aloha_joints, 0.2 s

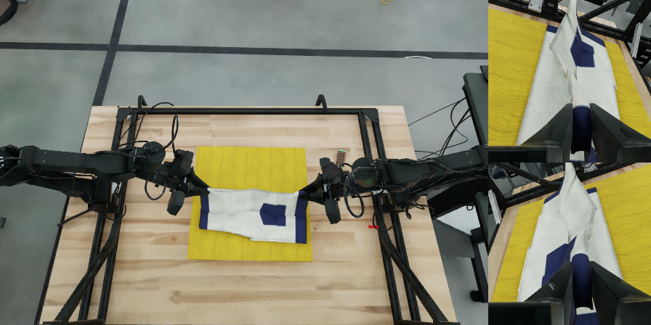R joints 5 50 27 -1 1 20, -25 -147 205, -6 91 -41, 95 -7 -30, 12. L joints 7 60 32 0 16 -12, -12 125 206, -18 -88 -44, -95 4 31, 12. Camera -306 15 1041, 41 0 -91, 0 -100 0
[0.114, 1.041, 0.561, -0.007, 0.277, -0.214, 0.15, 0.082, 0.870, 0.477, -0.025, 0.019, 0.345, 0.15]

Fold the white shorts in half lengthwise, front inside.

[0.143, 1.060, 0.527, 0.047, 0.280, -0.155, 0.00, 0.046, 0.878, 0.439, 0.011, 0.003, 0.293, 0.00]
